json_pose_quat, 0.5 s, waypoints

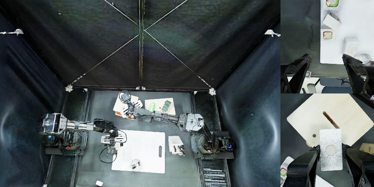R 212 75 153, 43 28 -86, 58 -81 3, 37. L -38 155 102, -34 0 -94, 3 -100 -1, 60. Camera -206 -7 1256, 44 1 -90, 2 -100 1
{"right": {"position": [0.212, 0.075, 0.153], "rotation": [0.069, -0.918, -0.297, -0.255], "gripper": 0.037}, "left": {"position": [-0.038, 0.155, 0.102], "rotation": [0.003, -0.985, -0.018, 0.174], "gripper": 0.060}}

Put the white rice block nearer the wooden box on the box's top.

{"right": {"position": [0.238, 0.101, 0.158], "rotation": [0.103, -0.893, -0.356, -0.255], "gripper": 0.024}, "left": {"rotation": [0.001, -0.985, -0.018, 0.171], "gripper": 0.061}}
